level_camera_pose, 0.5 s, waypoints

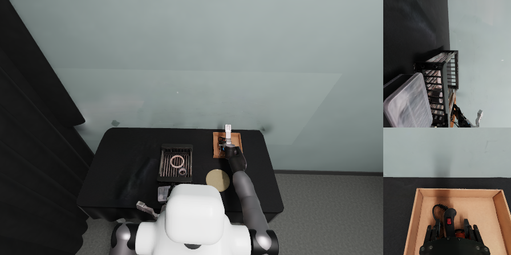R 249 1187 839, 4 64 77, 100 0 -6, 47. L -103 1115 458, 10 28 96, 3 -96 28, 21. Camera 1234, 0 78 63, 100 -1 0
R562797460504564577600500494047 L474779365510528596503404528021

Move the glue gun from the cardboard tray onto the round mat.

R562799461504564577600500495002
